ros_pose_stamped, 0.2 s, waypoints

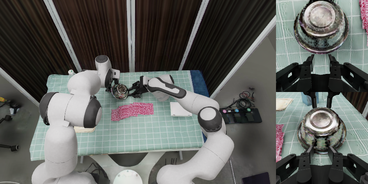R 627 40 19, -6 84 -54, 100 7 0, 34. L 618 183 65, 0 -2 -100, -100 -7 0, 30. Camera -17 -49 1189, 49 2 -87, 8 -100 2
right_pose: {position: {x: 0.6272, y: 0.0395, z: 0.0194}, orientation: {x: -0.599, y: -0.642, z: -0.324, w: 0.352}}
right_gripper: {position: 0.0338}
left_pose: {position: {x: 0.6184, y: 0.1830, z: 0.0650}, orientation: {x: 0.731, y: -0.682, z: 0.006, w: 0.005}}
left_gripper: {position: 0.0297}

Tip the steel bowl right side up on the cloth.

right_pose: {position: {x: 0.6254, y: 0.0431, z: 0.0144}, orientation: {x: -0.599, y: -0.644, z: -0.321, w: 0.350}}
right_gripper: {position: 0.0337}
left_pose: {position: {x: 0.6173, y: 0.1727, z: 0.0718}, orientation: {x: 0.731, y: -0.682, z: 0.007, w: 0.007}}
left_gripper: {position: 0.0298}
